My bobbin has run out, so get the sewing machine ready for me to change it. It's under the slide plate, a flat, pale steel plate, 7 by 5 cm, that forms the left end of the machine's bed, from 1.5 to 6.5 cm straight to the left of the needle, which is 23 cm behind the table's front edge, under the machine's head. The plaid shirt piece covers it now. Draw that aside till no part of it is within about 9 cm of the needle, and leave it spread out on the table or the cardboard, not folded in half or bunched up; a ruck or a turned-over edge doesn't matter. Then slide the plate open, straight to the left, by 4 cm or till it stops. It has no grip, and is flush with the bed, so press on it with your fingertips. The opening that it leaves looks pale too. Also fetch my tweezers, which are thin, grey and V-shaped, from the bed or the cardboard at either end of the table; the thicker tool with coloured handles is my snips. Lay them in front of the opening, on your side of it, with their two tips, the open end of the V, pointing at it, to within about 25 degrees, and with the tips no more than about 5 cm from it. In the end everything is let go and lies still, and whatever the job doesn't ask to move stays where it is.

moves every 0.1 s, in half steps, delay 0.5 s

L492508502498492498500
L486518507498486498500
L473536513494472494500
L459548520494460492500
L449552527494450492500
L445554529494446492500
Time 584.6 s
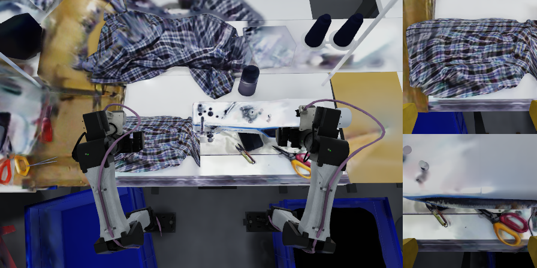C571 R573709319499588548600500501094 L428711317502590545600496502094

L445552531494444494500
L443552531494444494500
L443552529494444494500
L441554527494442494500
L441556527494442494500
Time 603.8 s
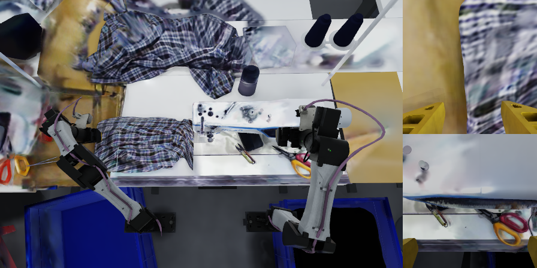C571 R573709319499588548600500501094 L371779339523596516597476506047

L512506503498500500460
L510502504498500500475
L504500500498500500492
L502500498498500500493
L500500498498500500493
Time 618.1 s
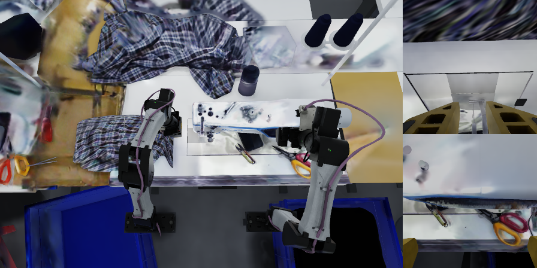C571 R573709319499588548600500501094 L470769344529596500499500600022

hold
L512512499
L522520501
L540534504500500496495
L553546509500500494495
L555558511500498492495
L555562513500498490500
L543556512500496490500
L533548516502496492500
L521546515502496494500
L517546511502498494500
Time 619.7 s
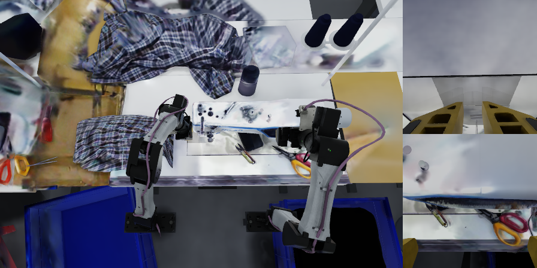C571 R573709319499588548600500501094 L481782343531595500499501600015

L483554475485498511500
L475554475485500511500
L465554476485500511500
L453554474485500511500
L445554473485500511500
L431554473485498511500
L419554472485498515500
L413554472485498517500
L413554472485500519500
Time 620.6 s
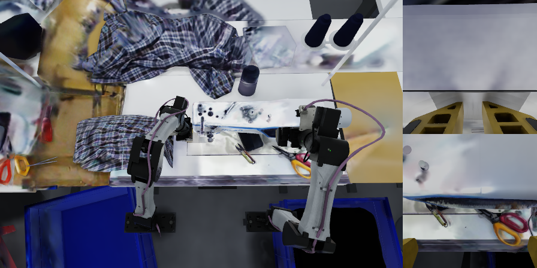C571 R573709319499588548600500501094 L481784343532595498500502600015

L413554472485500519500
L413554472485500519500
L417554472485500519500
L419554472485500519500
L445534481489500517500
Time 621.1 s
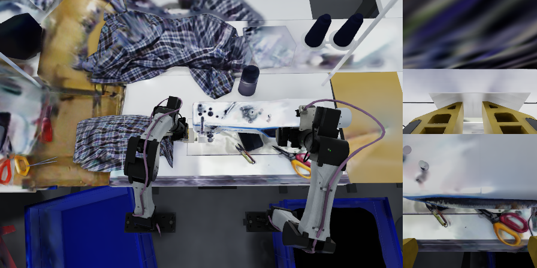C571 R573709319499588548600500501094 L475784343534594498499502600015

L465516486493500512500
L486494495496500510500
L500472502500500506500
L506446504502500504500
L511422513506498500500
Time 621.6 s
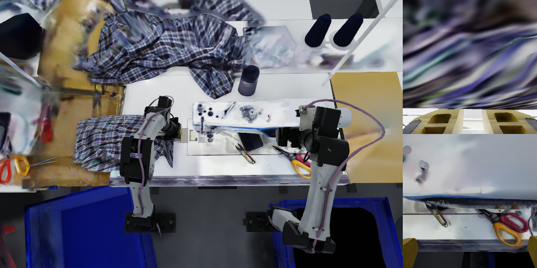C571 R573709319499588548600500501094 L468784343535594498500502600015

L513408517508498498505
L511406515508498498505
L506434506
L504462500
L502480498
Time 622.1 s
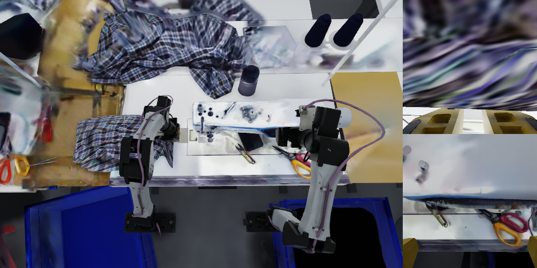C571 R573709319499588548600500501094 L467781342532595496499505600015

L502482504
L502484508
L502482510
L502484510
L502486510
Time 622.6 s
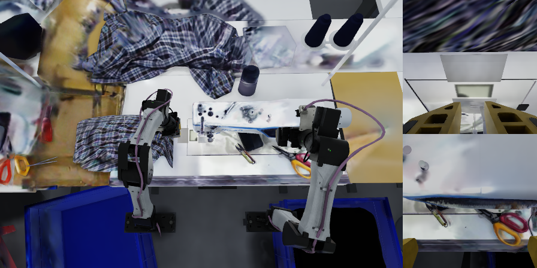C571 R573709319499588548600500501094 L468772343532595498499503600019

L502490506
L502494504
hold
hold
hold
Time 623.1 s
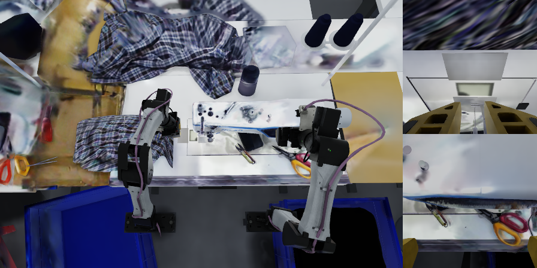C571 R573709319499588548600500501094 L468770344533595499499502600019

L484494497
L466488492502498502500
L441480483504498504500
L419480476504496506500
L404488469502496508505
L404496467500498510505
L406504465499502512500
L408506464501502512500
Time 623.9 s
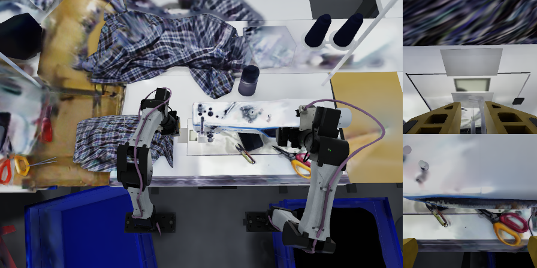C571 R573709319499588548600500501094 L466767345533594502498499600019

L406508463501502512500
L406508463501502512500
L406510465501502512505
L406512465501502512505
L408516464501502512505
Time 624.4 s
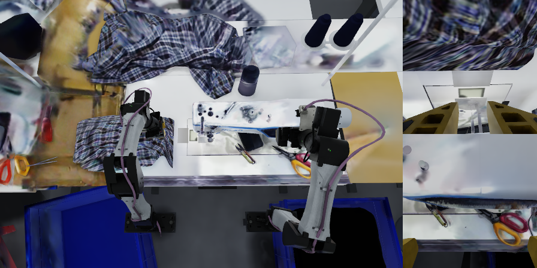C571 R573709319499588548600500501094 L449762341530595508492494599023

L408516464501502512500
L408516464501502512500
L408518466503504514500
L408518466503504514500
L408518466503504514500
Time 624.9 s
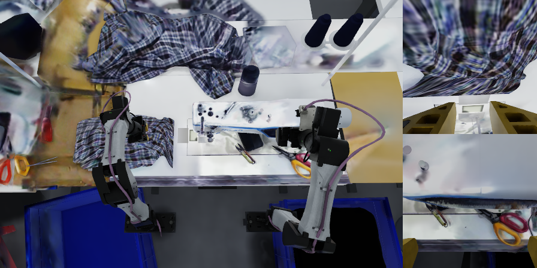C571 R573709319499588548600500501094 L431760336525596513488490599029

L408518470505502514506
L408518470505502514506
L408518470505502514505
L406518471505502514500
L407518473505504514500
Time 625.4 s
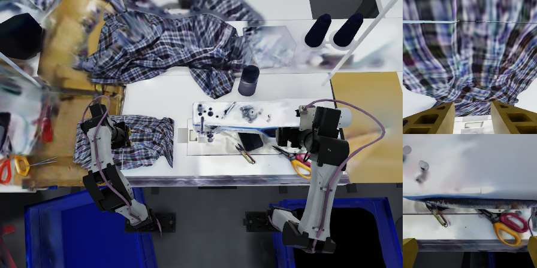C571 R573709319499588548600500501094 L414760331519597516485486598030

L405518475503504514500
L405518477503504514500
L401518481503502514500
L399520481503502512506
L399522479503502512506
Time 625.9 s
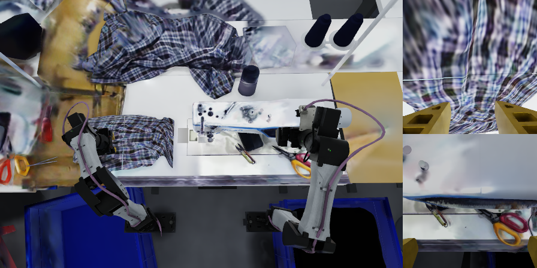C571 R573709319499588548600500501094 L396760325513597522482480596037

L401522479503502512505
L403520479503504512500
L401520481503504512500
L401520481502502510500
L401522479502502510500
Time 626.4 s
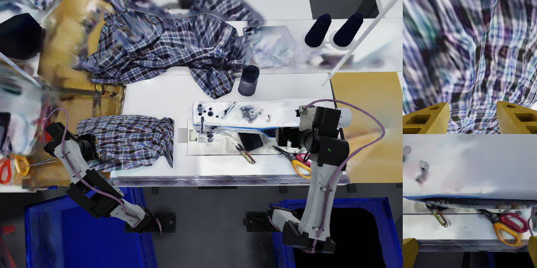C571 R573709319499588548600500501094 L380759321506596526480475595042

L403522479504502510500
L405524479504502508505
L405524479504502508505
L405526481504502508505
L409528478504502508500
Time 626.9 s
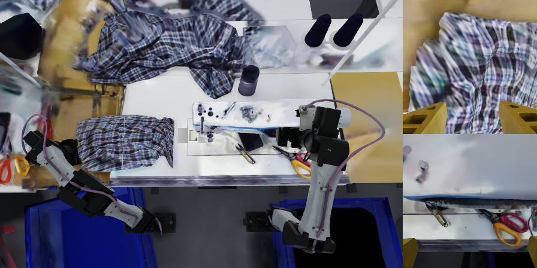C571 R573709319499588548600500501094 L362759317499595530479471593044

L409532476504502506500
L409534476504502506500
L407540477504502506500
L417542476
L439542481
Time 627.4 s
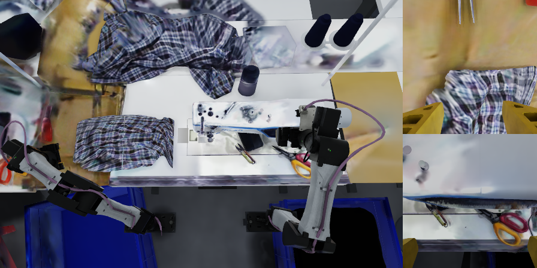C571 R573709319499588548600500501094 L345758313491594534478465591050

L449542484500504500505
L457542484500504500505
L455542486502504502500
L457542484
L465542486
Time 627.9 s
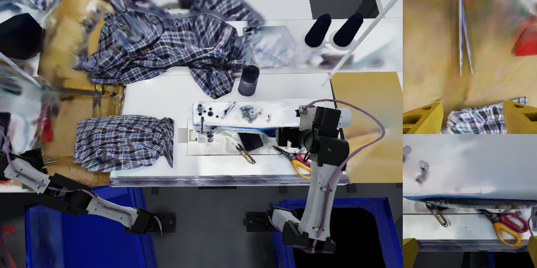C571 R573709319499588548600500501094 L327759309485592537478461589050

L467540488500502500500
L471540489
L471540489
L471542487500502500500
L471544485
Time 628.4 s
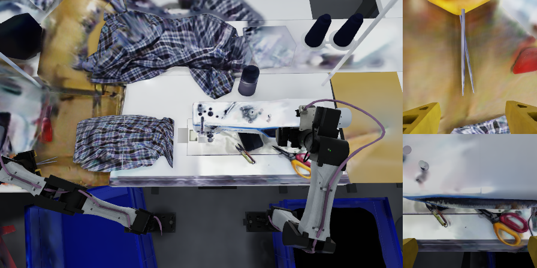C571 R573709319499588548600500501094 L321761307484591538479459589054

L477542487
L480542491
L486540493
L486538493
L486538493
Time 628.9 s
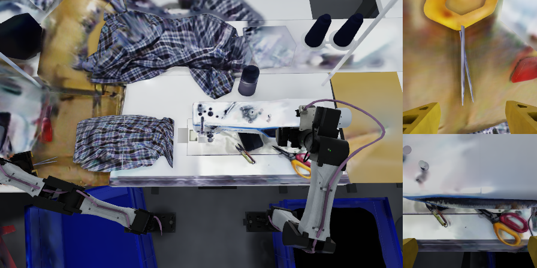C571 R573709319499588548600500501094 L318761307483591538479459589054

L486538493
L490534492
L490520494
L492504500
L494496502
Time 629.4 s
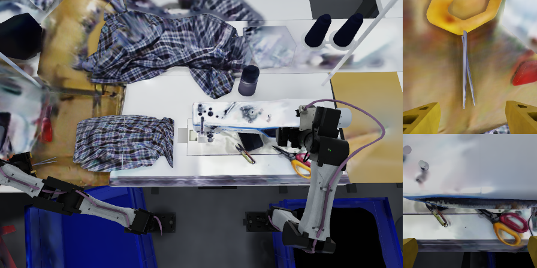C571 R573709319499588548600500501094 L317762306483591539480458589054

L496498502
L500498502
hold
hold
hold
